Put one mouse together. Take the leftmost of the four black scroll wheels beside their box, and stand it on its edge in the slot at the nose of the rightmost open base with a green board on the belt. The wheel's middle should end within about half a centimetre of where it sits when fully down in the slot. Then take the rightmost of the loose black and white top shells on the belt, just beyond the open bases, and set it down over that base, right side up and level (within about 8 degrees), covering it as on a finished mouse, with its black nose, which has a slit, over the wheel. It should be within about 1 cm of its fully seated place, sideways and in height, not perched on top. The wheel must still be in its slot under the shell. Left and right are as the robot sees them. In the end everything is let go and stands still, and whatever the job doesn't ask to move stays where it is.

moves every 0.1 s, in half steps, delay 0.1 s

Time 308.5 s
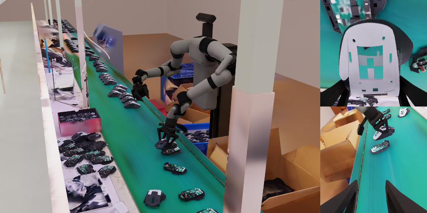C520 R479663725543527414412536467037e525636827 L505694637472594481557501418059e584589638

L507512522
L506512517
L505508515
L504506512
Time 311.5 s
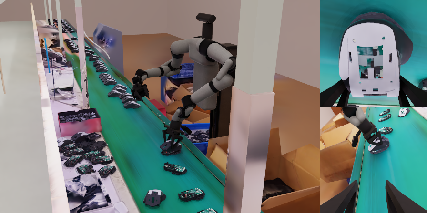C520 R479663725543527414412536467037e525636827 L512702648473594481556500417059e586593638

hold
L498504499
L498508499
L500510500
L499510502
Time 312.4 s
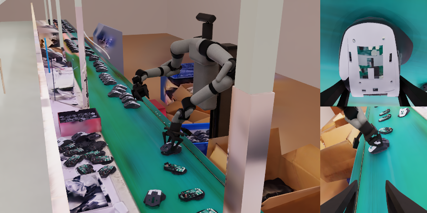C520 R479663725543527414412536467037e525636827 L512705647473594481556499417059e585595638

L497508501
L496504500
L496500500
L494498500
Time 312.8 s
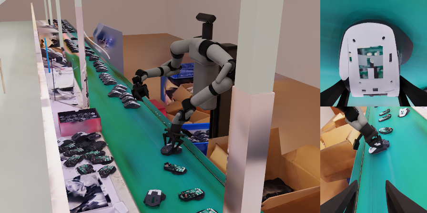C520 R479663725543527414412536467037e525636827 L512707648473594481556499417059e585596638

L494498500
L496498500
hold
L500498500499500502520
L500498500499500502520
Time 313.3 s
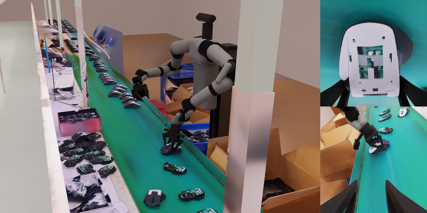C520 R479663725543527414412536467037e525636827 L512706647473594481556499417062e585596638

L502500501500500500514
hold
hold
hold
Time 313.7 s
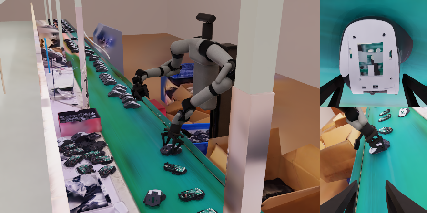C520 R479663725543527414412536467037e525636827 L511706647472594481556500417078e585596638

hold
L502482501
L502462501
L504440501
L501424498
L509422499
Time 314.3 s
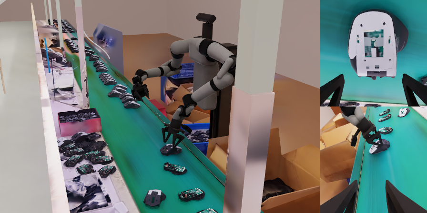C520 R479663725543527414412536467037e525636827 L511696649471594482556501417078e587588638

L516426502
L515456499
L507486494
L505500498
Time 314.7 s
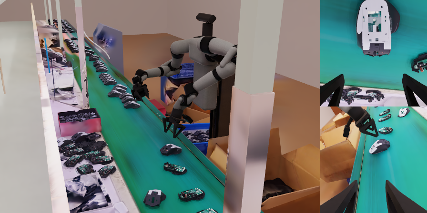C520 R479663725543527414412536467037e525636827 L512686649470593481556501417078e590579639

L506502500
L506502500
L505502498
hold
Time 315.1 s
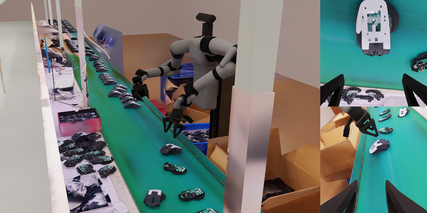C520 R479663725543527414412536467037e525636827 L513686649471594481556501417078e590579639

hold
hold
hold
hold
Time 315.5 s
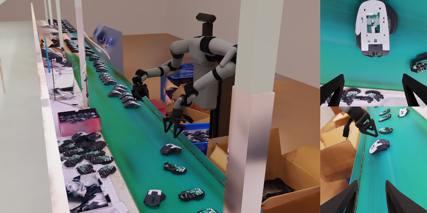C520 R479663725543527414412536467037e525636827 L513686649471594481556500417078e590579639

hold
hold
hold
hold
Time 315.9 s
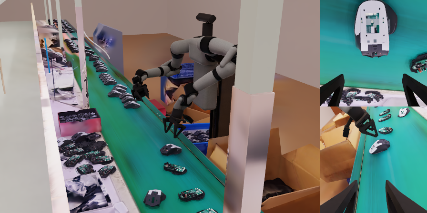C520 R479663725543527414412536467037e525636827 L513686649471594481556500417078e590579639

hold
hold
hold
hold
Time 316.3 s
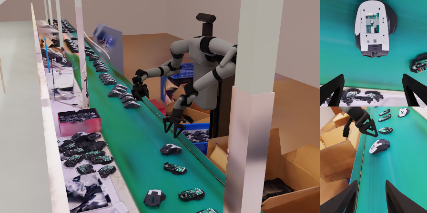C520 R479663725543527414412536467037e525636827 L513686649471594481556500417078e590579639

done
